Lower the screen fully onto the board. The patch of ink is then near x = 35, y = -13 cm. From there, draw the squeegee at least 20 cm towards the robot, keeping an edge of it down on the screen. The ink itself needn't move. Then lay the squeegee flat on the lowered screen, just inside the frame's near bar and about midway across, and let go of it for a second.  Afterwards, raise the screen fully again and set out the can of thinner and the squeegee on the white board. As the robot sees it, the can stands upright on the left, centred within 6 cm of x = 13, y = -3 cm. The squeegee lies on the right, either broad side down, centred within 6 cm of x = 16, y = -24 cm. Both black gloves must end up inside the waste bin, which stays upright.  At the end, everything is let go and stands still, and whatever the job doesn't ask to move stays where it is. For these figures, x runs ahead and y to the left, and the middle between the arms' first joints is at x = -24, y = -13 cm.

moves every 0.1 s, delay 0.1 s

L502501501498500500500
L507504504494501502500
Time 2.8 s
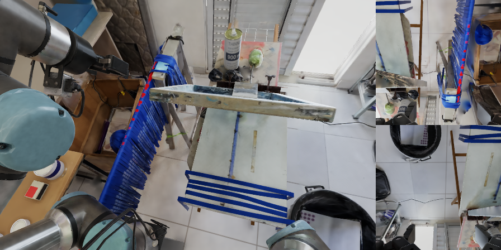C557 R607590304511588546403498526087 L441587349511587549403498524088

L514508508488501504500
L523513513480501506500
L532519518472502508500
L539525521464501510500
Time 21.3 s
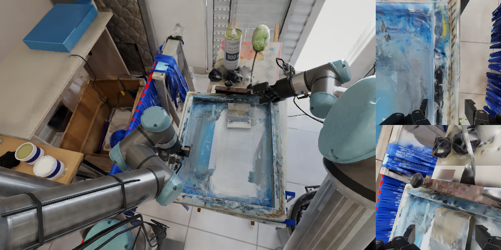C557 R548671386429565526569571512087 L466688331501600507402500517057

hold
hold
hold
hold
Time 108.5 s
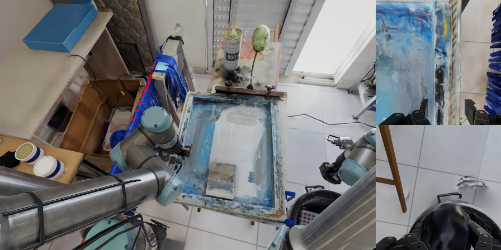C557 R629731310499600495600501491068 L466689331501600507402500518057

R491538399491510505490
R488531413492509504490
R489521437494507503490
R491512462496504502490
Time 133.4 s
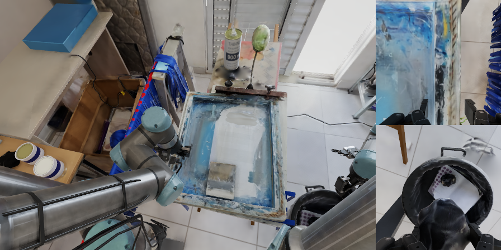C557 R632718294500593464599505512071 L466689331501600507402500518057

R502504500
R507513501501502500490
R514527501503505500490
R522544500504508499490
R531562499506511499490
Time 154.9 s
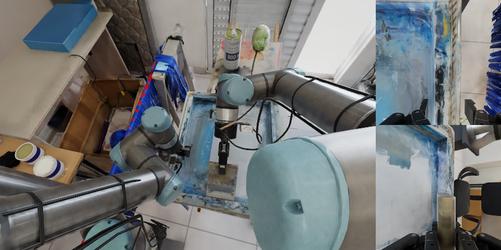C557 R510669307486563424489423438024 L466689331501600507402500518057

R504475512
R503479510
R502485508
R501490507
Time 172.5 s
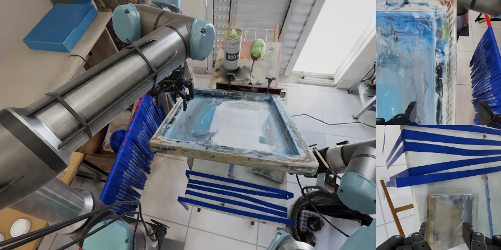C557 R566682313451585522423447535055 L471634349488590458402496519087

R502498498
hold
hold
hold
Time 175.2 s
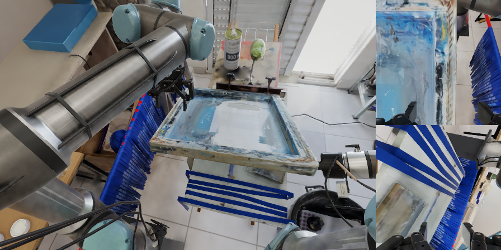C557 R556664310411539522455421459055 L471634349488590458402496519087

R504467511526499512500
R506469512525501511500
R508470512523503509500
R509473512521504508500
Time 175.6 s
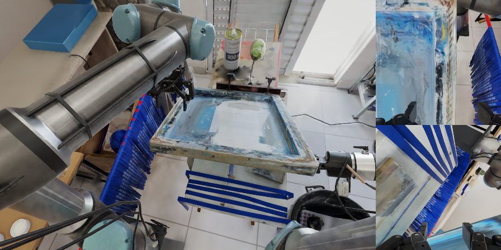C557 R557658312408527528462426444055 L471634349488590458402496519087

R509475511519504507500
R509478510517504506500
R508482509514504504500
R507486507512503503500
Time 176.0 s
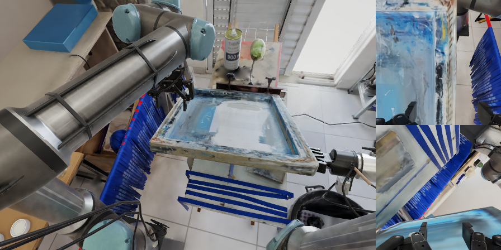C557 R559651315407516535464434434055 L471634349488590458402496519087

R505490505508503502500
R504494504505502501500
R503496503503501501500
R502498502
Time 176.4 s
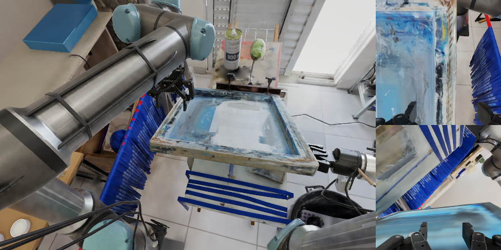C557 R560649316408513537464438431055 L471634349488590458402496519087

hold
hold
hold
hold
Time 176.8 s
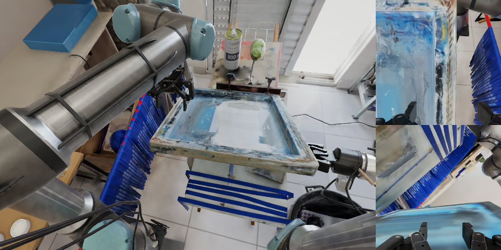C557 R560649316408512537464438430055 L471634349488590458402496519087

hold
L502501502
L507504510502501497500
L516507523504502494500
L527512539507503491500
L537516557511505488500
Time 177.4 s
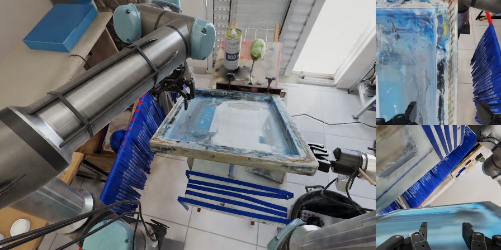C557 R560649316408512537464438430055 L474635354491592461402499520087

L547519573514506484500
L555521588518508482500
L562523601521510479500
L567523612524511478500
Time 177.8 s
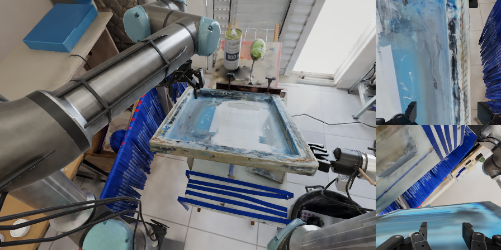C557 R560649316408512537464438430055 L485639370501596472404509525087

L553518588519509483500
L555517594521510482500
L556515599523511482500
L561515610527513480500
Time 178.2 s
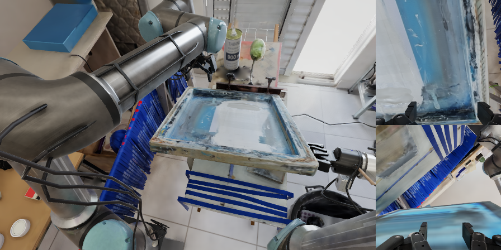C557 R560649316408512537464438430055 L499644394515598489408518536087

L564514619531515479500
L549511593525512484500
L547509593526512484500
L545507591528512485500
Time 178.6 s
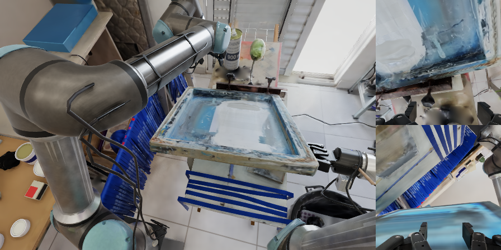C557 R560649316408512537464438430055 L512646420530595509416522550087

L545506595530513484500
L543504596533513485500
L539503591533513486500
L534502583532512487500
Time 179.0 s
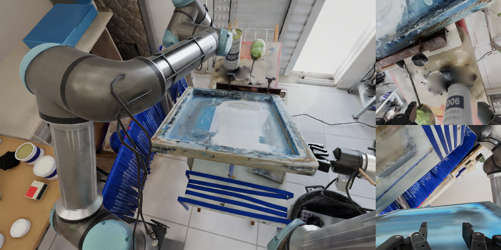C557 R560649316408512537464438430055 L524647445545584530426516566087

L528501572530511489500
L522501561527509491500
L517501549524507492500
L512501538519506494500
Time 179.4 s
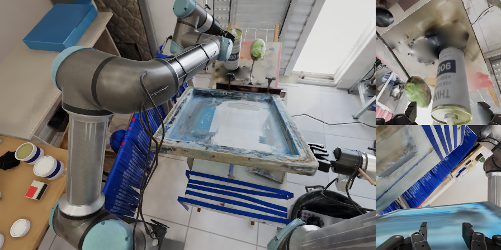C557 R560649316408512537464438430055 L530647461555571544433506574087

L508501526514504496500
L505502516509503498500
L503502509505502499500
L501502505
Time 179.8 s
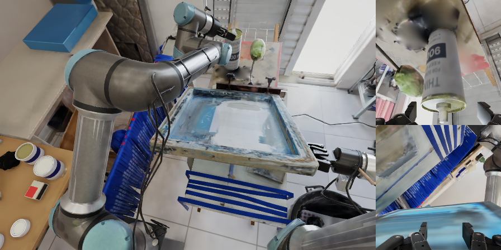C557 R560649316408512537464438430055 L532647465558565549435501576087

L500502503
L500502502
L500502501
hold
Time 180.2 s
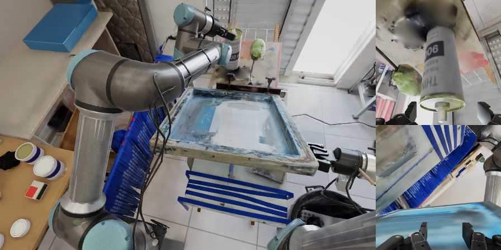C557 R560649316408512537464438430055 L532647466558564549436500576087

hold
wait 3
L504504501
L509508502
L512510502
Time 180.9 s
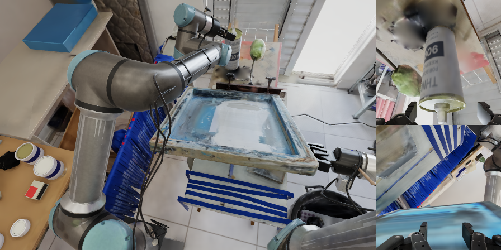C557 R560649316408512537464438430055 L532648466558565549435500576087

L514512505
L515513507
L515514509
L515514510
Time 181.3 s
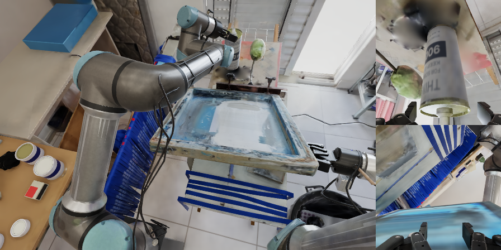C557 R560649316408512537464438430055 L535651468558565549435500576087

L512511508
L511511508
L511511508
L510510507
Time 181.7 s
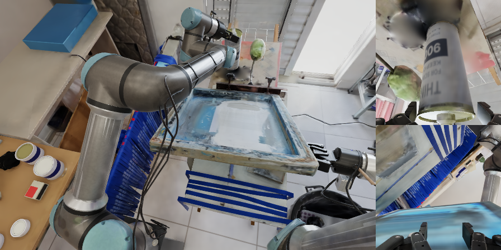C557 R560649316408512537464438430055 L538654470558565549435500576087

L510510507
L509510507
L508508506
L506506504500500500460
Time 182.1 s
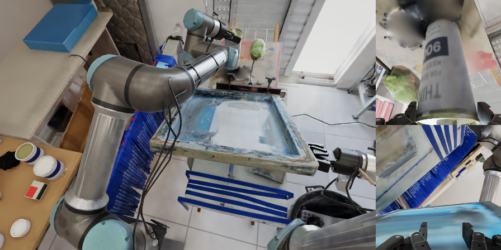C557 R560649316408512537464438430055 L540656471558565549435500576087

L504504502500500500460
L503502501500500500460
hold
L501499500500500500460
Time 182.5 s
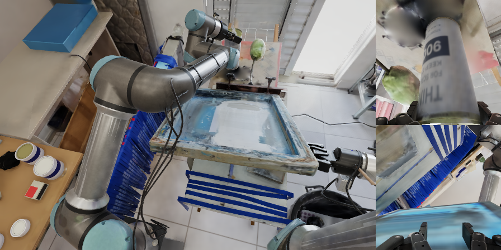C557 R560649316408512537464438430055 L541657472558564549435500576084

L501496500500500500460
L501491500500500500460
L500485500
L500479500
